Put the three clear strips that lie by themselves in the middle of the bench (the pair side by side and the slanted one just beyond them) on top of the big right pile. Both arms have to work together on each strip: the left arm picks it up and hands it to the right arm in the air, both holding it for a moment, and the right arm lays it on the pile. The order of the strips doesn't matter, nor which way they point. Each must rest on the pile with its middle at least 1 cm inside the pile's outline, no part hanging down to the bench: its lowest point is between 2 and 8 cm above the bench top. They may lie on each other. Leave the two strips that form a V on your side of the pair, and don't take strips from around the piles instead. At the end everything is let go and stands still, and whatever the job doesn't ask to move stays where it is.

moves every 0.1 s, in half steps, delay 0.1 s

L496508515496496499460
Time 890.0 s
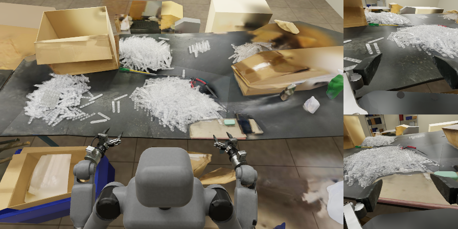C557 R578750378477528593597502523089e583758222 L416747383532525591595498468088e395758230

L493514531494492501460
L491524555488488502460e443492556
L487534573484484501477e427490580
L484544589479482503489
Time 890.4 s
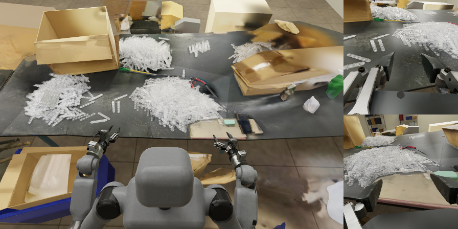C557 R578750378477528593597502523089e583758222 L413751391523532592597497476044e388758239

L482548600477478503500
L479550606477478505500e398434646
L479554606475478504500e427440655
L473554607475476506500
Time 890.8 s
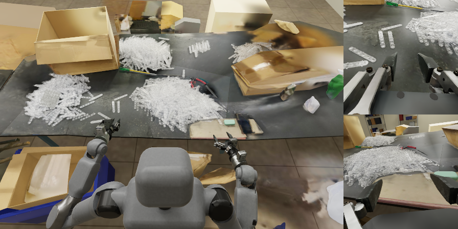C557 R578750378477528593597502523089e583758222 L409761411508547588600495493037e370750265

L475550607477476505500
L479546598479478503500e503472638
L478546590481480503500e514474620
L484544564489488504500
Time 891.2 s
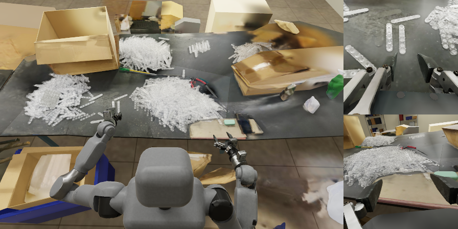C557 R578750378477528593597502523089e583758222 L404771431492561579599498511037e368744293

L490544541493494503500
L495536517
L497522508e484470510
L498510502e481466505
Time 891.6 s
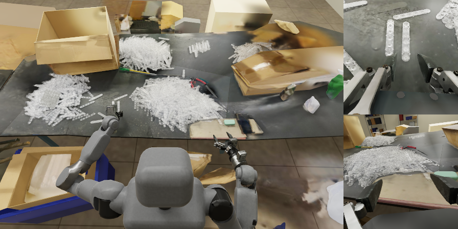C557 R578750378477528593597502523089e583758222 L403779438488564576599500515037e370744302

L494504501
L500502500
hold
hold
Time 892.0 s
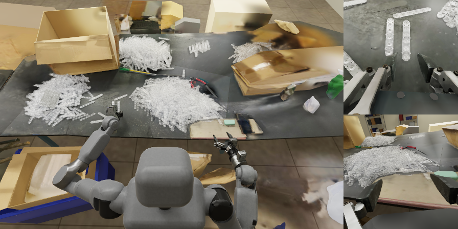C557 R578750378477528593597502523089e583758222 L402779439488564576599500515037e368740303

L499502506
L498506512
L498506510e488474510
L498508510500502498500e484464510
L492506511
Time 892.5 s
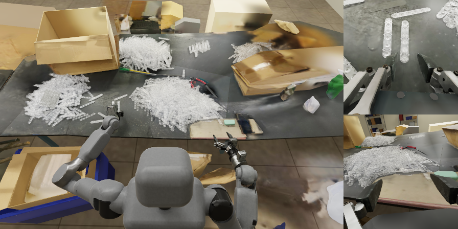C557 R578750378477528593597502523089e583758222 L403780440489564576599499515037e368739304

L493508509
L496506510500502502500e492476511
L498506512e492470515
L492506511
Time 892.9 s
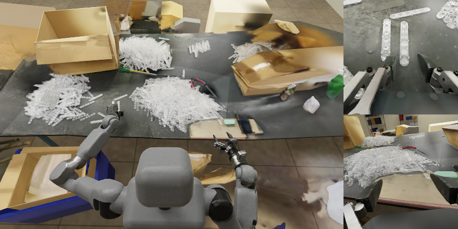C557 R578750378477528593597502523089e583758222 L403782442490564576599500513037e366735306

L495510505
L498514502
L500516500e493482505
L500518500e493478505
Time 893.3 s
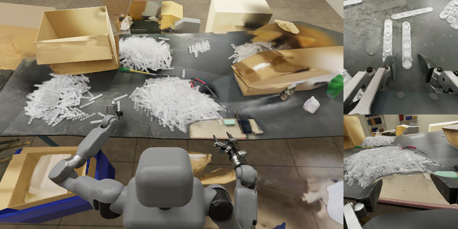C557 R578750378477528593597502523089e583758222 L402783443490564576599500513037e366733307

L496514499
L500500500
L500500500500500500500
hold
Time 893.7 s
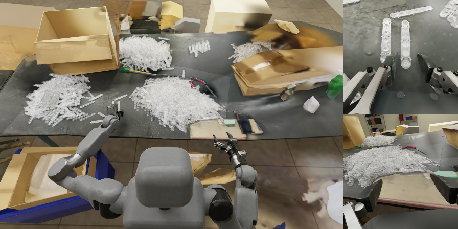C557 R578750378477528593597502523089e583758222 L402784444490563577599500513037e365731308

hold
hold
hold
L500502500500500500470
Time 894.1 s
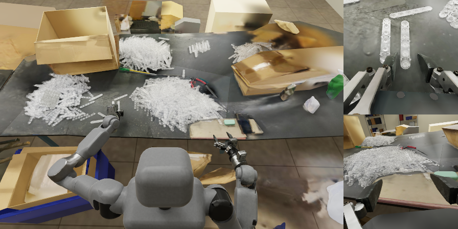C557 R578750378477528593597502523089e583758222 L402784444490563577599500513037e365731308

L500502500500500500470
L498502498500500500479
L498500500500500500490
L498500500500500500490
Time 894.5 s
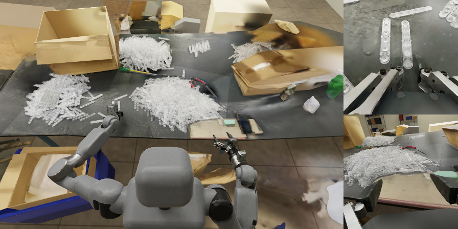C557 R578750378477528593597502523089e583758222 L402784444490563577599500513018e365731308

L500500500500500500490
R483498507503494496460 L500488500
R463498515505486495460 L500474500
R431496528507476491465e565472522 L505452497501506504490
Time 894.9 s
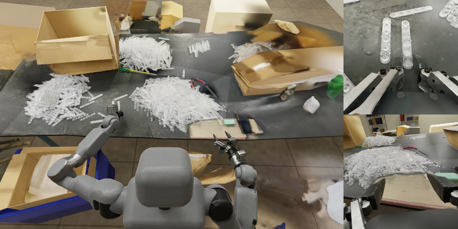C557 R576750378475528593597500526069e586757223 L402783444490563577599500513018e365730307

R413496537510470487484e585466540 L511436494505512507490
R388500543511460483494 L520442489508522511490e475454482
R377498550513456482500 L527456482510532516490e472450473
R370492553515454482500 L528468476509534520490
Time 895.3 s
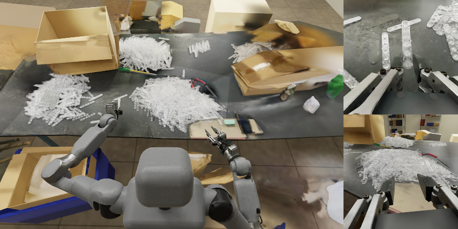C557 R557749386457523587587487547044e600753233 L405773442496560580600506501018e361724305

R370492553515454482500 L530472476509532518490
R372492553515454480500 L532472477509532518490
R374490553515454480500 L530472478509532518490
R374488555517454480500 L530470478509532518490
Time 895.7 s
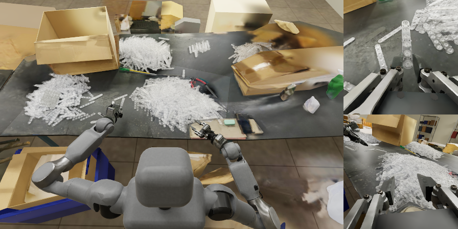C557 R531747396433522571565471570044e613751260 L410767437508554584595521478018e357717298

R376486557517454480500 L528470478509532518490
R374484557517456482500 L528470476509532518490
R373480559517456484500 L528470478509532518490
R372480557517454484500 L528470478510532516490
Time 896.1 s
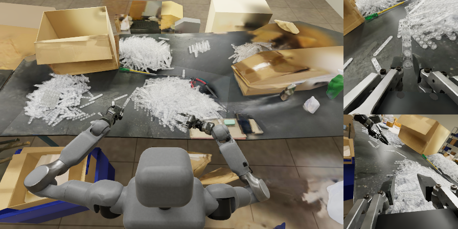C557 R506746406417526549534455582044e609752292 L416762433521550584584535458018e355712293

R373480559517456482500 L528470478510532516490
R373482559517456482500 L525470480509530518490
R371482559517456482500 L525468480509530518490
R373484561515458482500 L527468480511532518490
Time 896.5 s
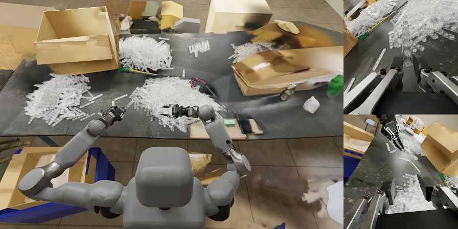C557 R480744417409533523499442582044e591748324 L422756428535549580566548442018e353708289

R373484559515458482500 L525468480511532518490
R387492549513466484500 L523472481508528515490
R398500541510474487500 L519474485508526513490
R419514524505486493500e428440545 L512476490508520511490
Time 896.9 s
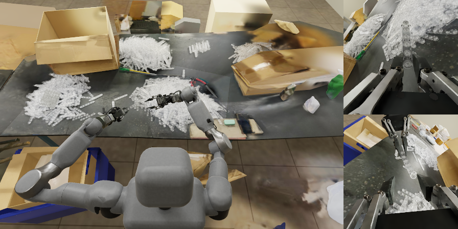C557 R456742426410543501470436571044e567735347 L428751423547549574545559433018e353706287

R434524510e462464522 L505480495507514509490
R459530502 L505486497503508505490
R466524497 L502490500502504502490
R478512499 L500492502
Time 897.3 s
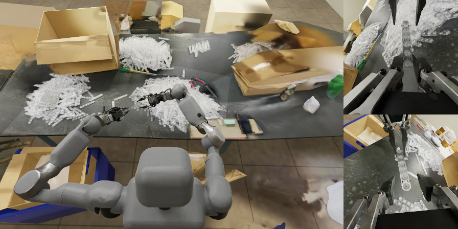C557 R444746428411545498466436569044e558728352 L430749421551549571535563431018e353705287

R484510500e497486506 L499492504
R494506501e503484505 L500494502
R502506502 L500496502
L500496502
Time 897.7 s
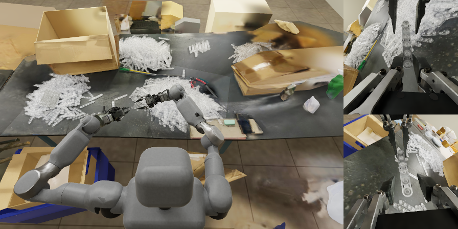C557 R441748428411545498466436569044e557727353 L430748421551549570534564431017e353705287

L502496502
L502496502
L500496502
L500496502
L500496502
L500496502
L500496502
L500496502
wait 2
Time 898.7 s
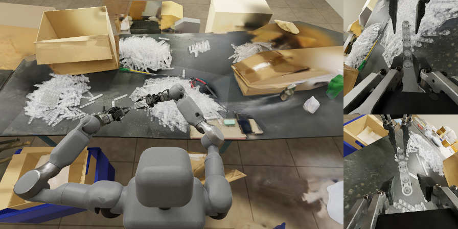C557 R441748428411545498466436569044e557727353 L430748421551549571534564431017e353705287

hold
hold
R500500500500500500463
R500500500500500500463
R500500500500500500474
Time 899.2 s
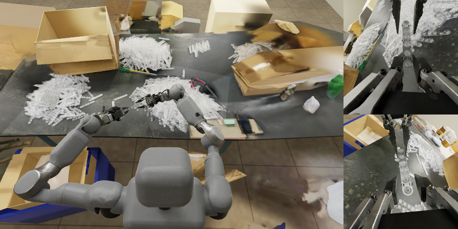C557 R441748428411545498466436569025e557727353 L430748422551549571534564431017e353705287

R500500500500500500491
R500500500500500500491
R500500500500500500491
hold
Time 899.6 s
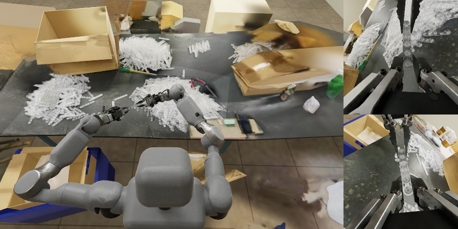C557 R441748428411545498466436569017e557727353 L430748422551549571534564431017e353705287

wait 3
L500500498500500500524
L500500498500500500524
L492490487500498500519
L486478474500498498506
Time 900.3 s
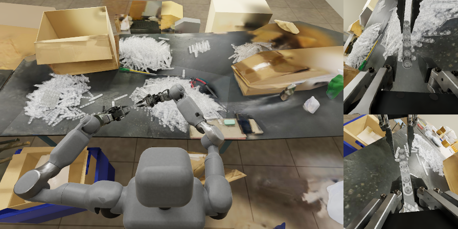C557 R441748428411545498466436569017e557727353 L430747421551549571534564431037e353704286

R517502507496506501490e522490499 L470490483497482491500
R536504516492512501490e535492497 L460506500493468483500
R570514529486520498490 L457532514487460478500
R584510535480526501490 L453544527486452475500
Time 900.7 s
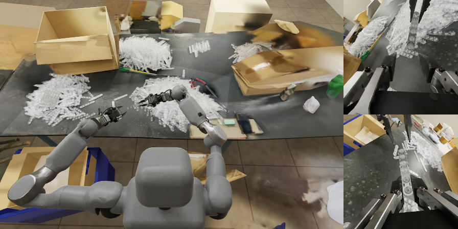C557 R446748431410544502471439573017e562726352 L423746420543547577551558436040e352702281

R604514545475534502490 L457550530486452475500
R618514551473538502490 L461548530486454475500
R623514552473538502490 L457548532486452475500
R623512554473538504490 L452546533486450475500
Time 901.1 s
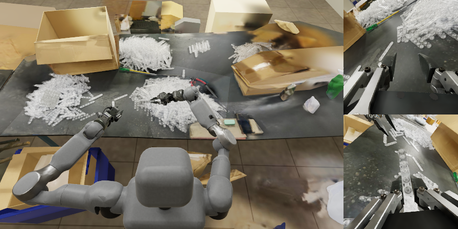C557 R468751440412545516492454588017e574728348 L413755427523549584581539456040e353705285

R621512553473540504490 L452544533488450476500
R623514554473540502490 L452542535488452476500
R622514551473538502490 L452546533486452475500
R623512554473540502490 L448542536488450476500
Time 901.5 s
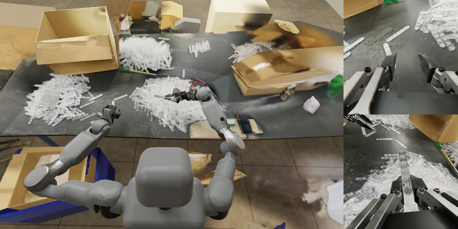C557 R492753451418549531519472594017e584729343 L403764434501555583597518486040e355713295

R625512554473540502490e520500489 L452542533489454478500
R625510554473540504490e513496494 L455540531489458478500
R612512550475536504490 L466544525492470485500
R604516547479534503490 L474546522495480491500
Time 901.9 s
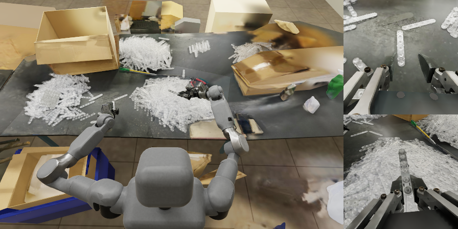C557 R517757462428555542545491589017e588728341 L395773441486563577599502516040e360721304

R572520533486524502490 L484540510497490495500
R546532519490514502490 L491526505
R519530509496506501490 L494514499
R504522503 L498506498
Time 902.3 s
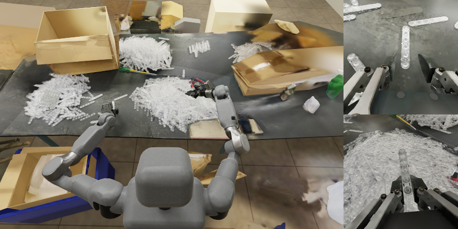C557 R531762468434558547558500581017e588726342 L393779443483564575597499523040e362724307

R496512499
R496506497
hold
hold
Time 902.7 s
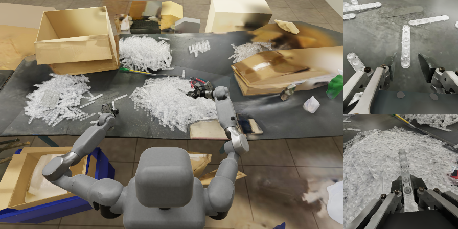C557 R531764468434558548558500581017e588727342 L393779443483564575597499523040e362724307

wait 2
R500506500 L498506500500502502500
R500512500 L498510502
R500514500 L498510502500502500500
R498516500 L497510504
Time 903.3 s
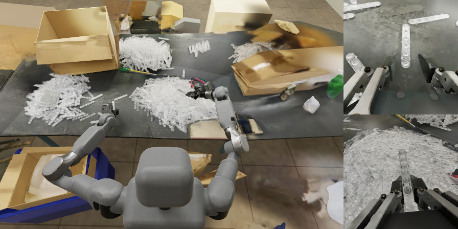C557 R531765468434558548558500581017e588728342 L393780443483564575598500521040e362724307

R498516500 L497510504500502500500
R500514500 L498510502e496488501
R500514500 L498510502e496486501
R498516500 L494510501
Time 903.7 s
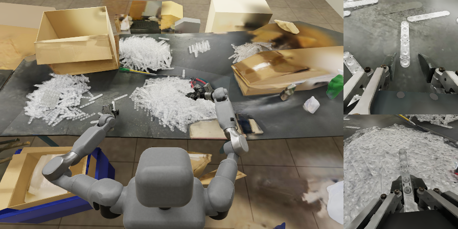C557 R531768468434558548558500581017e588729341 L393782443485564575598500520040e362723308

R498516500 L494508501
R498516500 L496504499
R500516500
R498516500
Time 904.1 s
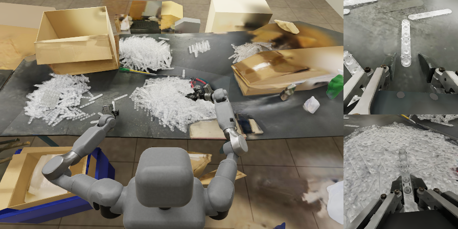C557 R531770468434558548558500581017e587729341 L393784444485564575598500520040e362723308

R498516500
R498518500
R500500500 L500500500
R500500500
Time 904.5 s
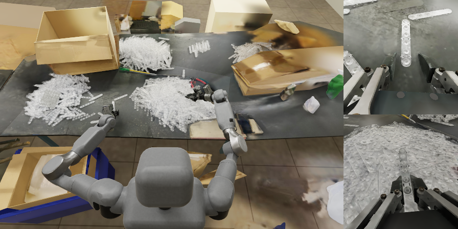C557 R531771469434558548558500581017e587730341 L393784444485564575598500520040e362723308

hold
hold
hold
R500504500502500500517 L500504500
